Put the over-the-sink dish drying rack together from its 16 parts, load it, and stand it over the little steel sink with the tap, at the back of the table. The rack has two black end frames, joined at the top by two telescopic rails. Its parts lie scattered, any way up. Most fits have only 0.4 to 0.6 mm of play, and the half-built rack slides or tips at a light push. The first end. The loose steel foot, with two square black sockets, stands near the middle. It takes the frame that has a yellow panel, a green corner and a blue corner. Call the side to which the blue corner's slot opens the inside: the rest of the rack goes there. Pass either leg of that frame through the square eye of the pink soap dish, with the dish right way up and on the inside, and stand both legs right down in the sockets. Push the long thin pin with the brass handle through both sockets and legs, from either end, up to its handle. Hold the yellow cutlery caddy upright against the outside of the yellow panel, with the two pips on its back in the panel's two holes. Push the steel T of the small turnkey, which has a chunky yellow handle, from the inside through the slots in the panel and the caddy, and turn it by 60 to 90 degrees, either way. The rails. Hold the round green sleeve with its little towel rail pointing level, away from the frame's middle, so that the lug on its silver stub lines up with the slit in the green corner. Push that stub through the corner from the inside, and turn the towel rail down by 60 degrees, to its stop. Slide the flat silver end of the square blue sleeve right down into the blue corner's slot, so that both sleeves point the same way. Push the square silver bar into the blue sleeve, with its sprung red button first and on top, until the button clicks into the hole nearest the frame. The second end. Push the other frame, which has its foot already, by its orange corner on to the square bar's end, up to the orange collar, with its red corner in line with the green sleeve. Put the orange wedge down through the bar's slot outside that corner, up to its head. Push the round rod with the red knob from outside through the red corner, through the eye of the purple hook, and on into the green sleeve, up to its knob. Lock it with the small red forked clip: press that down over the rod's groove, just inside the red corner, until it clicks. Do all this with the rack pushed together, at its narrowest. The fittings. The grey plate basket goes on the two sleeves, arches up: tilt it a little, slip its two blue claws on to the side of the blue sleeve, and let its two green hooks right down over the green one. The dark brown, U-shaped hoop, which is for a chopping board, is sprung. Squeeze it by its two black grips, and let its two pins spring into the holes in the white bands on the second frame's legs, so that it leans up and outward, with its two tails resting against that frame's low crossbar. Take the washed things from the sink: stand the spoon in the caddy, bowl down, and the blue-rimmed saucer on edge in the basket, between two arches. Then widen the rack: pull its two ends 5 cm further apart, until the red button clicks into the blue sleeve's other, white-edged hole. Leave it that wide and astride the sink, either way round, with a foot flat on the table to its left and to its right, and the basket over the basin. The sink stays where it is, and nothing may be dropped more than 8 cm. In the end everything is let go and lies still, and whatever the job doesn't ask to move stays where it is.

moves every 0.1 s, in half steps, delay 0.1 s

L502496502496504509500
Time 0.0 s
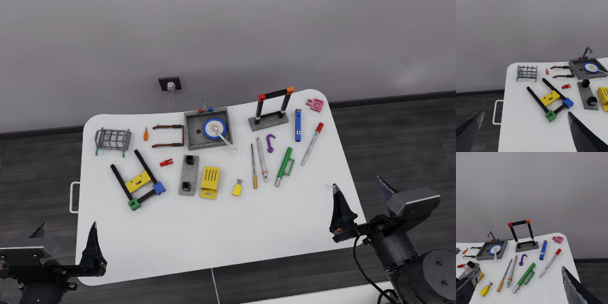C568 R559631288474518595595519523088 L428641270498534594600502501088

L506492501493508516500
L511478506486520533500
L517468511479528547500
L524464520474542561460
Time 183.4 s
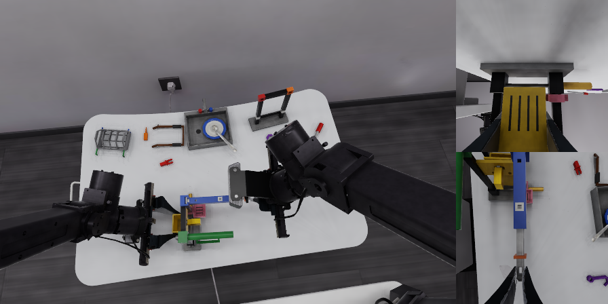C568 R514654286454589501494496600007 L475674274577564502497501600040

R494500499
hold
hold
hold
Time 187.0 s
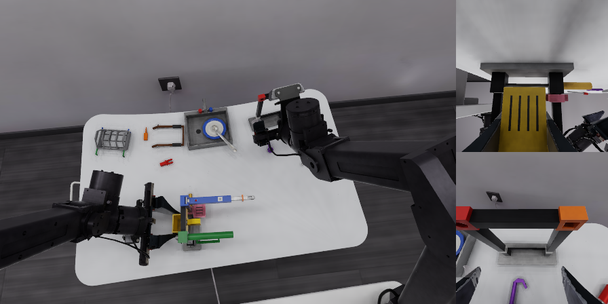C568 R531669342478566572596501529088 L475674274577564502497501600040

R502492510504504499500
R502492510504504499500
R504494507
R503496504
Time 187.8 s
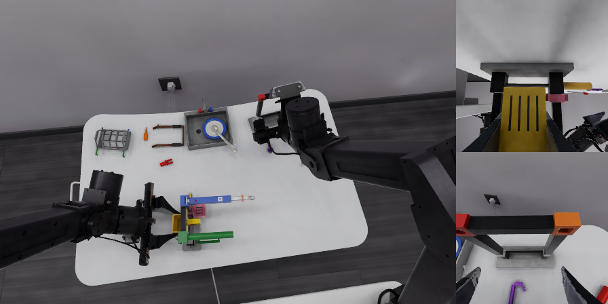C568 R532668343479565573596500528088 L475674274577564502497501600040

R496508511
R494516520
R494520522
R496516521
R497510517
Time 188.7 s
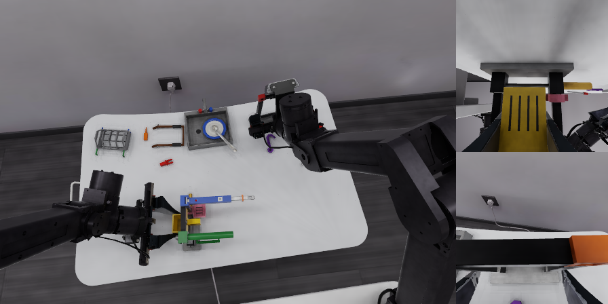C568 R530673349480565573596500527088 L475674274577564502497501600040

R498508513
R500506508
R499502504
hold
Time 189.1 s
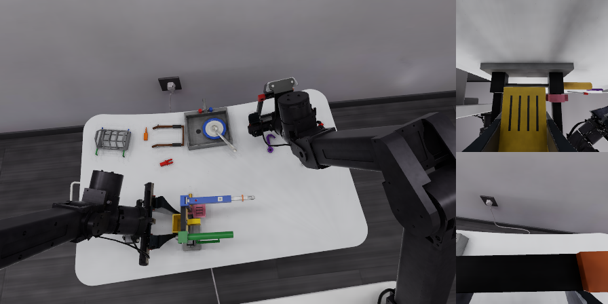C568 R530674350480565574596500527088 L475674274577564502497501600040

hold
hold
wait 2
R500502500500498500460
R500502500500498500460
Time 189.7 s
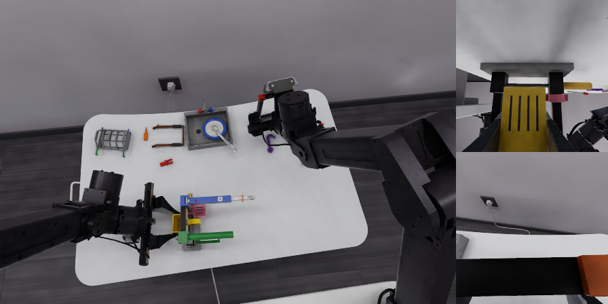C568 R529674350479564574596500527082 L475674274577564502497501600040

R502500500500500500460
R502500500500500500460
R502500500500500500460
hold
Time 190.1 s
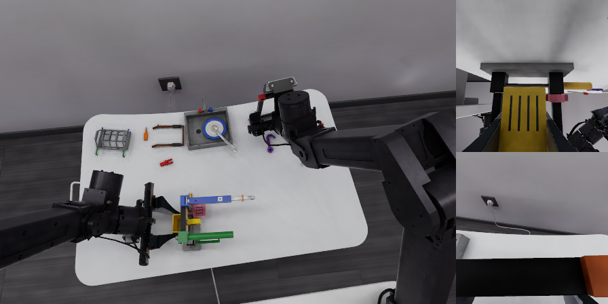C568 R529674350479564574596500528082 L475674274577564502497501600040

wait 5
R500488500
R500476500
R500452498
R498428502
R487414488504486499490
R476410474503472495490
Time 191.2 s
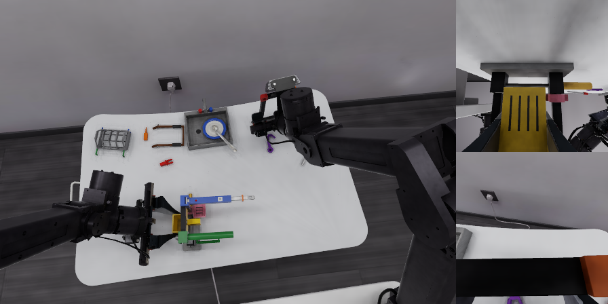C568 R531668347479569570596499529082 L475674274577564502497501600040

R466430432496446493490
R459452398491430487490
R461478369492416489490
R467492360494410491490
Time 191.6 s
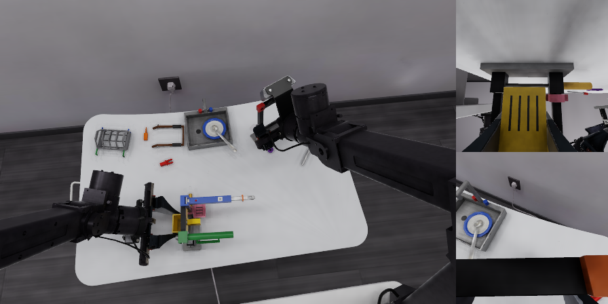C568 R526660330460575553577497563082 L475674274577564502497501600040

R479512359498410498490
R488526362499412504490
R495536366502420512490
R498538372504426518490
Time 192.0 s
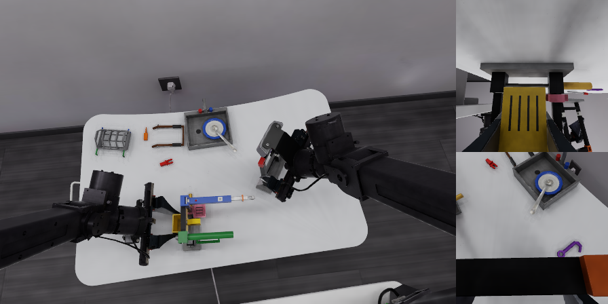C568 R526668302442578522536501593082 L475674274577564502497501600040

R491526387507438525490
R483512406508446529490
R475500430508460527490
R470494445505470525490
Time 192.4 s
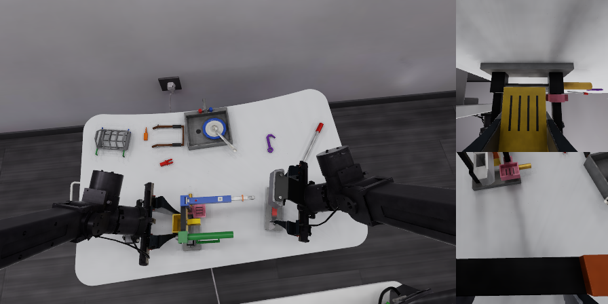C568 R527674284430572503505500600082 L475674274577564502497501600040

R469494457502480518490
R468494466499484515490
R469496478498490511490
R468496482498494509490
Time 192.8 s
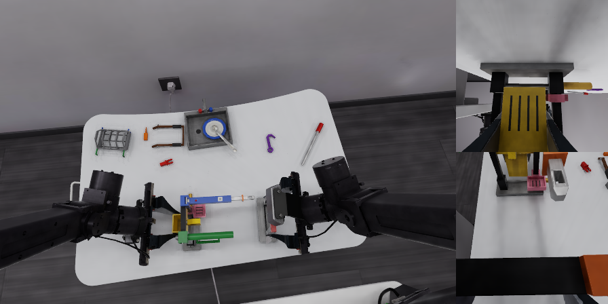C568 R522674279425566498496499600082 L475674274577564502497501600040

R469496488497496507490
R472496491
R481496496
R489496498
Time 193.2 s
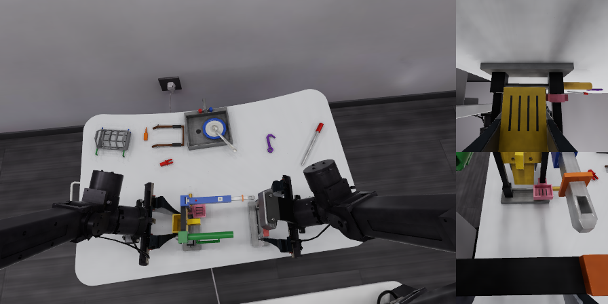C568 R518674277424565496495499600082 L475674274577564502497501600040

R494496501
R494496501
R494496499
R494496499
R494496499
R496496499
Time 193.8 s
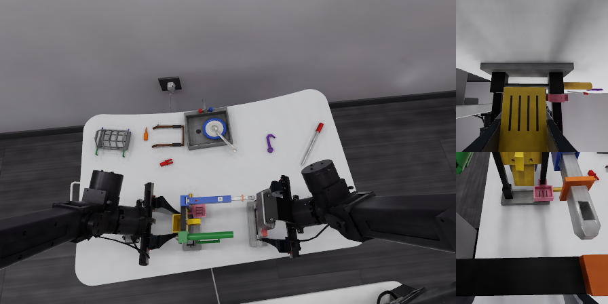C568 R518674277424565496495500600082 L475674274577564502497501600040

R496496499
R498496500
R498496498
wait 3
R494500499
R490502500
R490502500
R492500500
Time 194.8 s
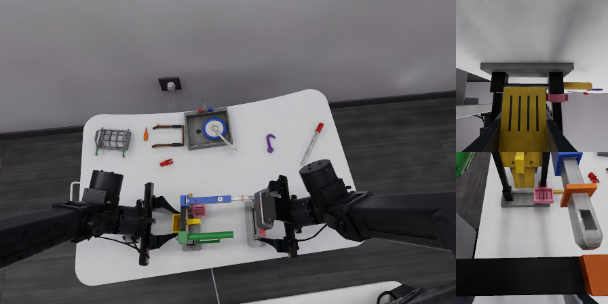C568 R516674277423564496494499600082 L475674274577564502497501600040

R490500500
R488502500
R488502502
R488502502
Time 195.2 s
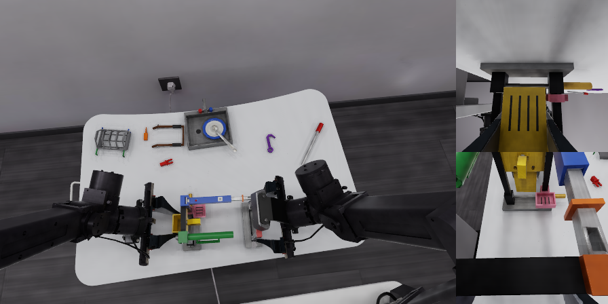C568 R514674276423564495493500600082 L475674274577564502497501600040

R493502506
R497502505
R501502506
R501502506
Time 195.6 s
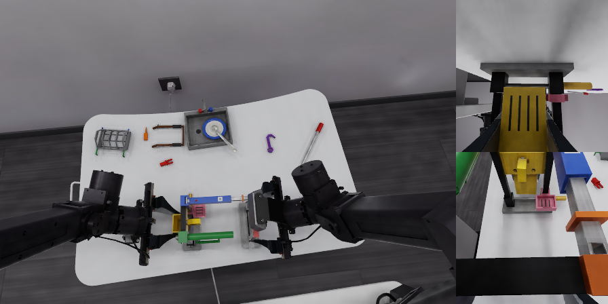C568 R513674276423564495494500600082 L475674274577564502497501600040

R501502506
R501502504
R501502504
hold
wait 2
